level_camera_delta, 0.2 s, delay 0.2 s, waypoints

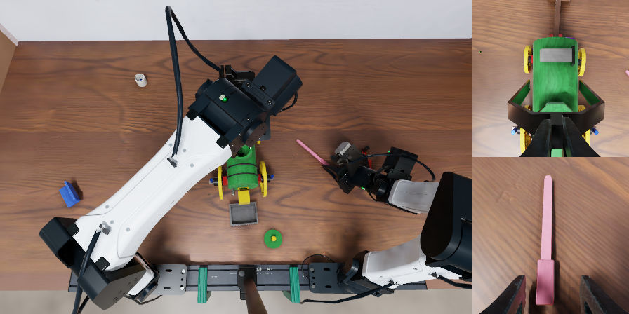R 275 771 254, -55 60 58, 71 -2 70, 33. L 6 518 260, -2 89 46, 100 -1 7, 7. Camera 794, 0 94 34, 100 0 0

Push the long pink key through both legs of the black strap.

R495510500496499501501 L502529512495501500493
